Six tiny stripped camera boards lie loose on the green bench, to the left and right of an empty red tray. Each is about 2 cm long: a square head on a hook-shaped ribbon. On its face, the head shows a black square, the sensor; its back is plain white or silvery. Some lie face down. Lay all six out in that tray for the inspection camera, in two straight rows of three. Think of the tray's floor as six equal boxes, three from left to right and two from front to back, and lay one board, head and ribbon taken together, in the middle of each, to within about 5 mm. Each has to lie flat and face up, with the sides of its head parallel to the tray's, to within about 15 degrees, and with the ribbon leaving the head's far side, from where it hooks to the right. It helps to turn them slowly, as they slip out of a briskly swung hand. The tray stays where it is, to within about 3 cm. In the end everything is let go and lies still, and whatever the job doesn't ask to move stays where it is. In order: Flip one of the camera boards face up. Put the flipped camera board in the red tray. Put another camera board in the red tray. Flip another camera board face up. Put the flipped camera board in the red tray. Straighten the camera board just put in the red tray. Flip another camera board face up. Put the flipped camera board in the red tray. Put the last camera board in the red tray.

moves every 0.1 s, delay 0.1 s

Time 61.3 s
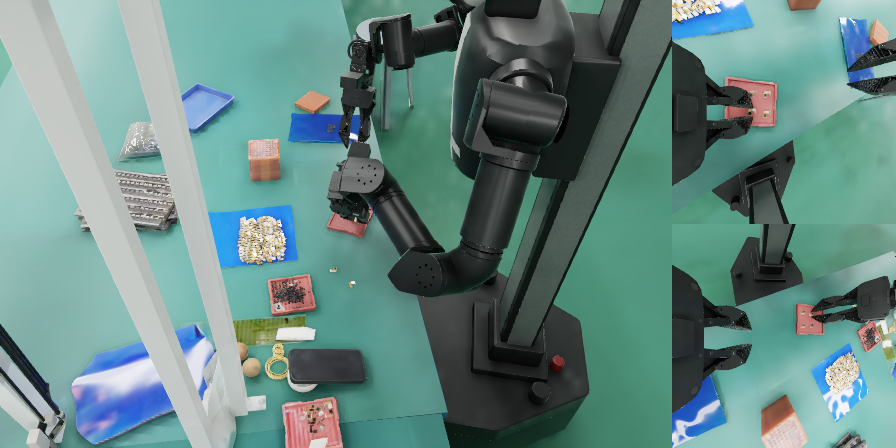C547 R514750558488593465405500532024e599686608 L516768506515588544595500468013e556703411

L501499502
L500499502
L500499502
L501499502
L500499501
hold
L500498501
L501496501
L502497500
L503498499
L502501499
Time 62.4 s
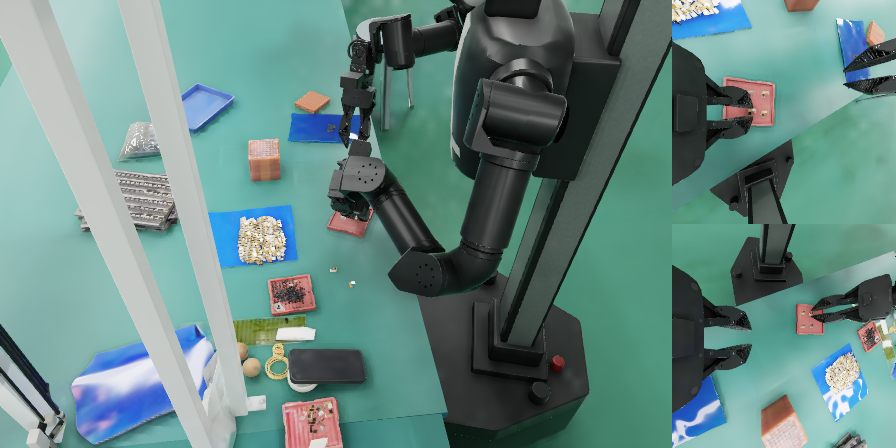C547 R514750558488593465405500532024e599686608 L517767507515588545595500468013e556704411

L501502499
L500502499
L500502499
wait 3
L500501499500501500514
L500500499500501500513
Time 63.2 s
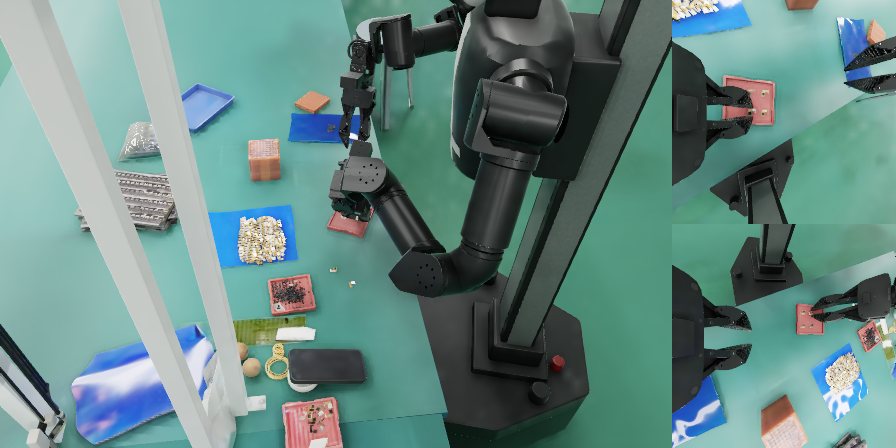C547 R514750558488593465405500532024e599686608 L517767507515588545595500467014e557704411

L500500499500500500511
L499500499500500500505
hold
hold
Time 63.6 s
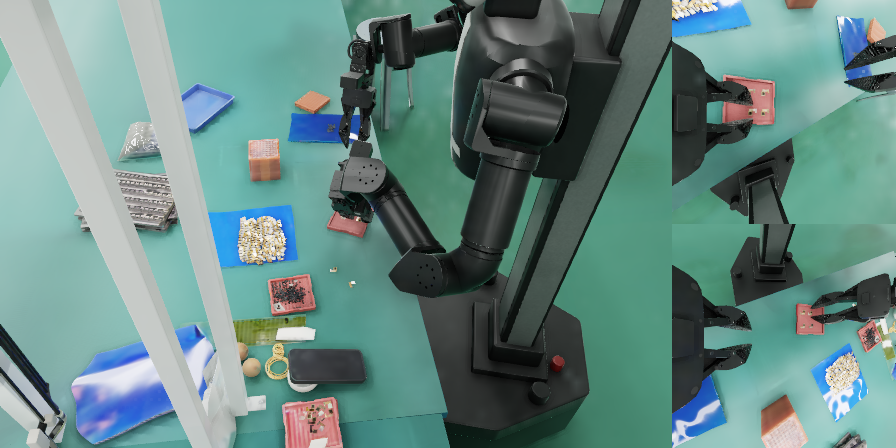C547 R514750558488593465405500532024e599686608 L517767507516588545594500467025e557703411

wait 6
L500497500
L500495499
L499490490503496501506
L498486481506492502506
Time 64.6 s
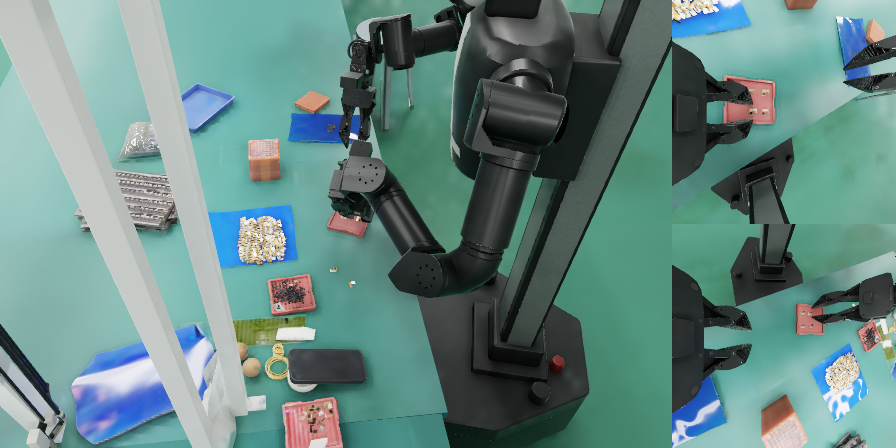C547 R514750558488593465405500532024e599686608 L517765506514587547595501469027e560702407

L497489461511485502505
L495492448516481503500
L494499433517478501500
L494501430519478500500
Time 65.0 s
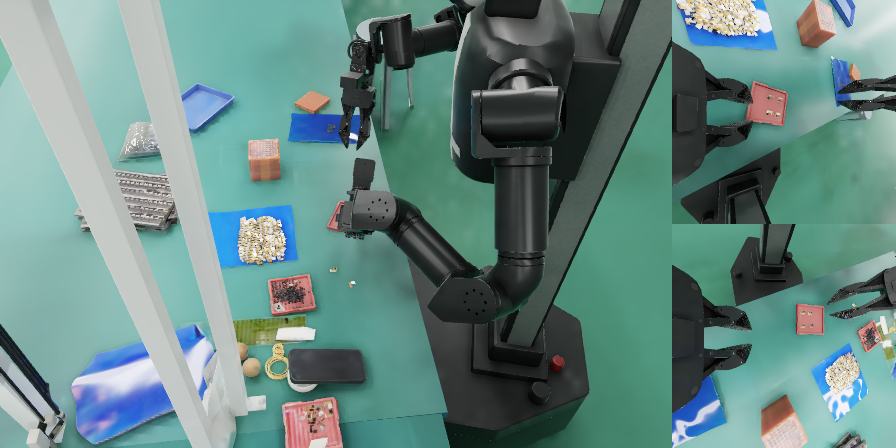C547 R514750558488593465405500532024e599686608 L515760489498574567599508493031e578696394

L493507427520479499500
L494512426520480497500
L495517439517484496500
L496520452514488496500e512510515
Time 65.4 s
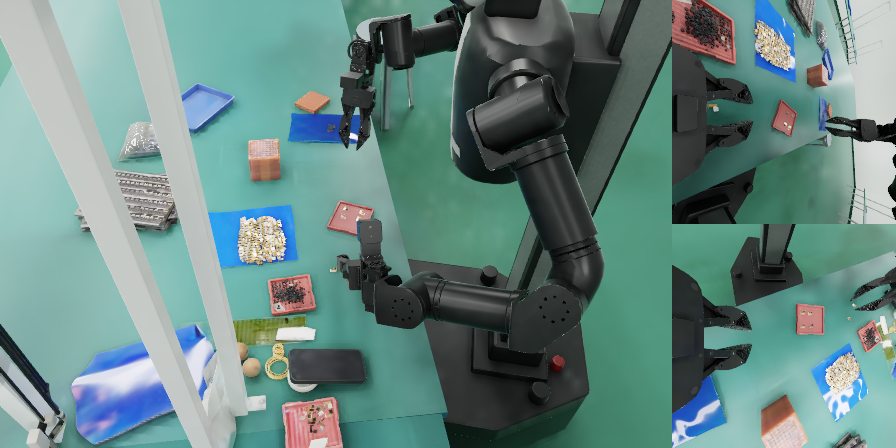C547 R514750558488593465405500532024e599686608 L512762464481551584598504520031e596689387

L498515474508493498500e504511514
L498511487503496499500
L499504498
L500502500
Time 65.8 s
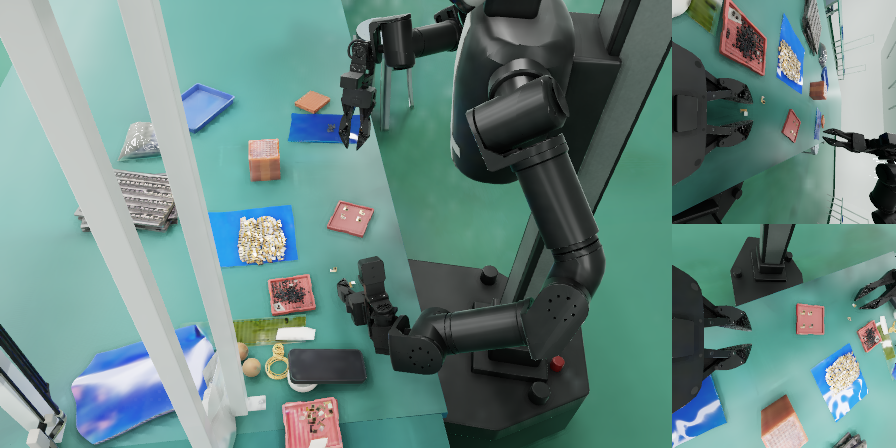C547 R514750558488593465405500532024e599686608 L511766457476546586596500526031e598691390

L501500502
L502500502
L502501502
L502501502
L501500501
hold
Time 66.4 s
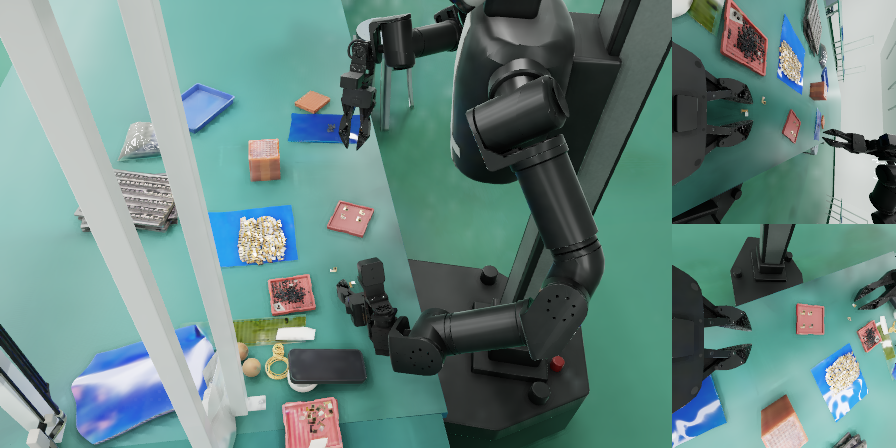C547 R514750558488593465405500532024e599686608 L511766457476545586596500526031e598691391

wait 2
L501503501500499500500
L502506501500498500500
L502507501
L502506500
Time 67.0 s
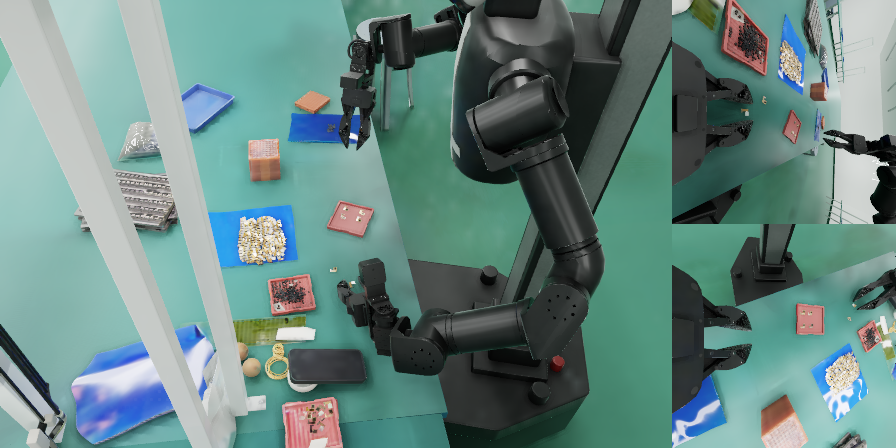C547 R514750558488593465405500532024e599686608 L511768457475545586596500528031e598692391

L500504500500499500469
L499502500500499500469
L500501500500500500478
L500501500500500500489
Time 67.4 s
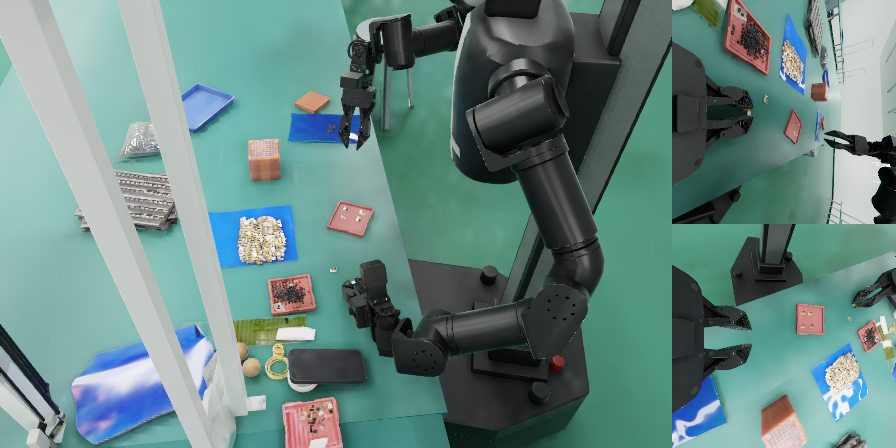C547 R514750558488593465405500532024e599686608 L511769457475545586596500528013e598692392

L500501500500500500489
L500501500500500500489
L500496500
L500490500
L499481499495501505490
L498474498491502509490
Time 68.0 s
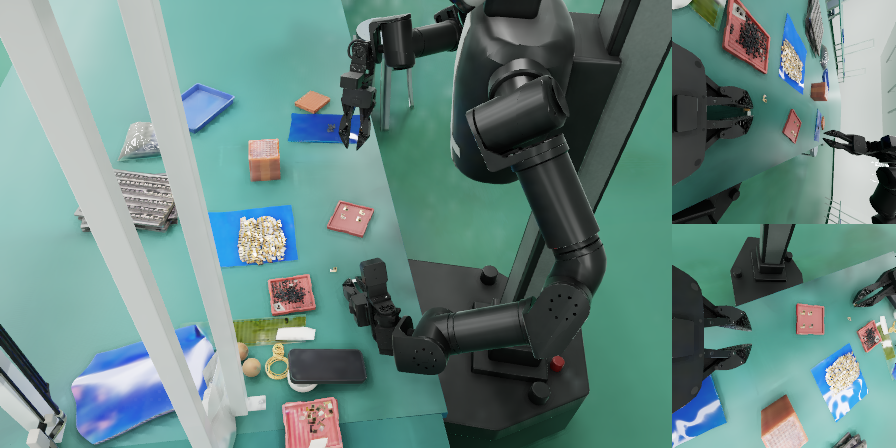C547 R514750558488593465405500532024e599686608 L511766457474547584596503528013e601689390

L499475499483504515490
L499481499477505521490
L501486501475508523490
L502493501473509522490
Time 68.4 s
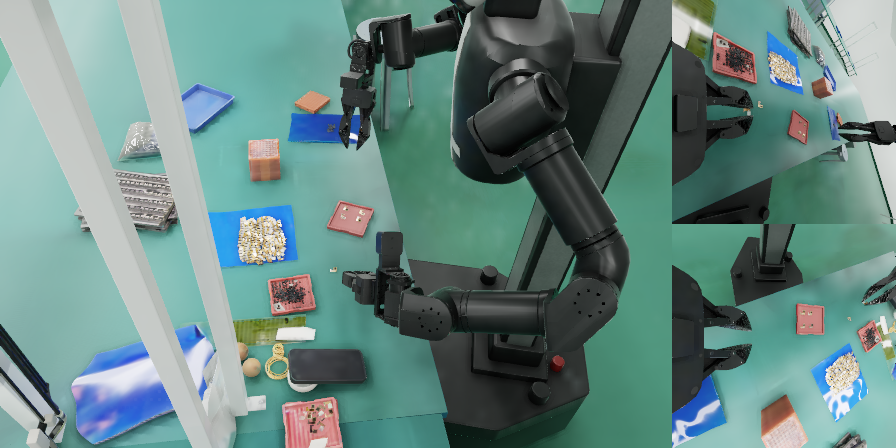C547 R514750558488593465405500532024e599686608 L511760456465563569592535515013e607682386

L500495502471510521490e513490499
L502495505472511519490e510494502
L502494506472511518490
L503496506471512516490
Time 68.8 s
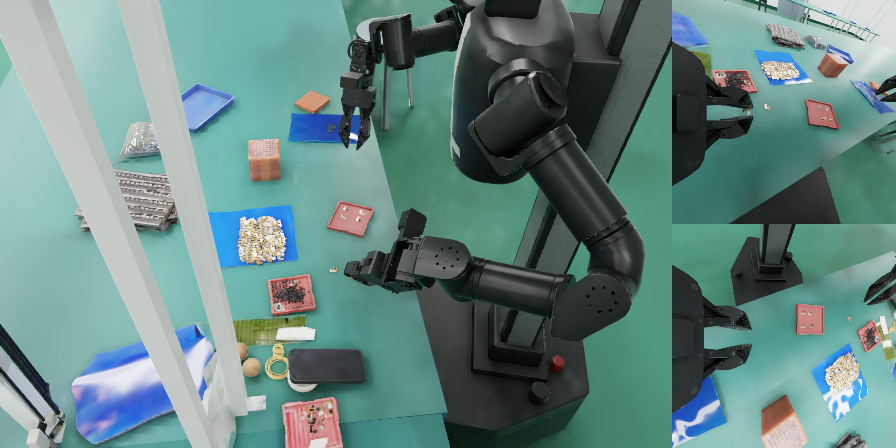C547 R514750558488593465405500532024e599686608 L509759454451576543577560480013e611679386

L504497508471513514490
L502497508470513513490
L502498508469512511490
L502499508469512510490
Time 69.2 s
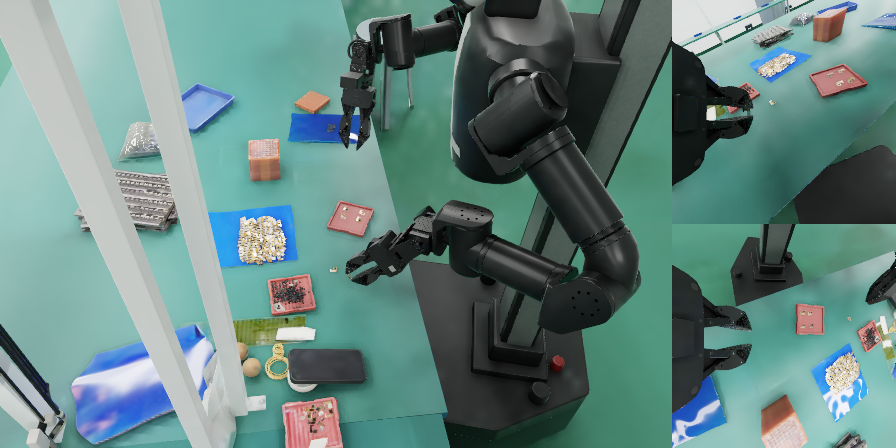C547 R514750558488593465405500532024e599686608 L510758453441579515558555439013e609683389

L502500507468512508490
L502502506467512507490
L500506506469511505490
L501512504469510503490
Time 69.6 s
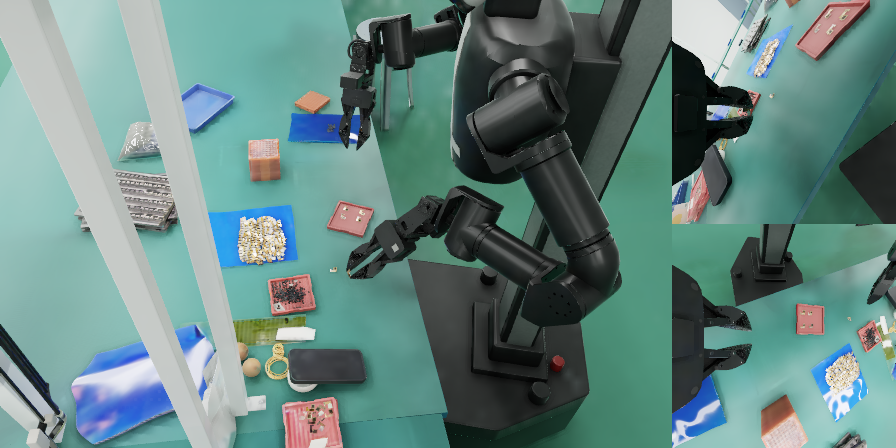C547 R514750558488593465405500532024e599686608 L510759454432572488541523412013e606692396

L500517503477507502490
L500523504484505501490
L501520502492502500490
L501516502
